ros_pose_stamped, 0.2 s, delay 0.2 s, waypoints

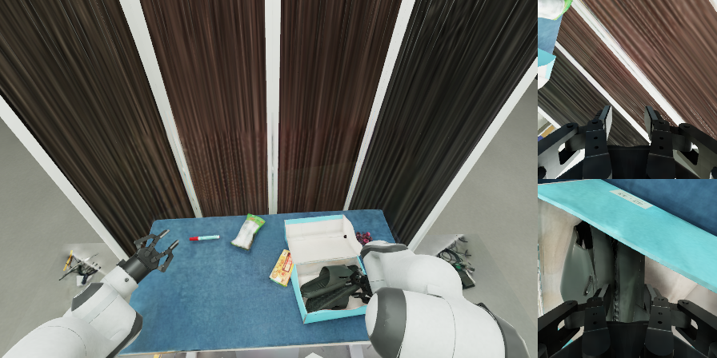R 388 -308 89, 24 44 -87, -78 -45 -44, 38. L 434 342 356, 83 -56 -2, 43 61 67, 38. Camera -42 -16 1154, 69 3 -73, 3 -100 -2
right_pose: {position: {x: 0.3877, y: -0.3075, z: 0.0890}, orientation: {x: -0.851, y: 0.457, z: -0.002, w: 0.259}}
right_gripper: {position: 0.0377}
left_pose: {position: {x: 0.4342, y: 0.3419, z: 0.3556}, orientation: {x: 0.440, y: 0.561, z: 0.049, w: 0.700}}
left_gripper: {position: 0.0375}

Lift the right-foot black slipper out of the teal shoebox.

right_pose: {position: {x: 0.3896, y: -0.3068, z: 0.0777}, orientation: {x: -0.857, y: 0.454, z: 0.002, w: 0.242}}
right_gripper: {position: 0.0371}
left_pose: {position: {x: 0.4342, y: 0.3420, z: 0.3556}, orientation: {x: 0.439, y: 0.562, z: 0.050, w: 0.699}}
left_gripper: {position: 0.0371}
